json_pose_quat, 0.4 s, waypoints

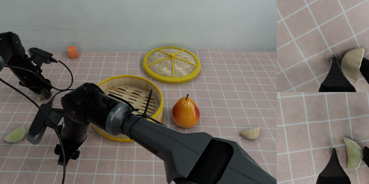R 352 191 21, 17 34 -92, 98 -16 12, 48. L 569 326 15, 23 -10 -97, -51 -86 -4, 41. Camera 5 12 532, 74 0 -68, -1 -100 -1
{"right": {"position": [0.352, 0.191, 0.021], "rotation": [0.077, -0.741, -0.643, -0.178], "gripper": 0.048}, "left": {"position": [0.569, 0.326, 0.015], "rotation": [0.015, 0.957, -0.262, 0.126], "gripper": 0.041}}

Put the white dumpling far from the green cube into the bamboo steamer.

{"right": {"position": [0.356, 0.192, 0.020], "rotation": [0.079, -0.740, -0.642, -0.185], "gripper": 0.047}, "left": {"position": [0.571, 0.326, 0.017], "rotation": [0.009, 0.956, -0.263, 0.127], "gripper": 0.024}}
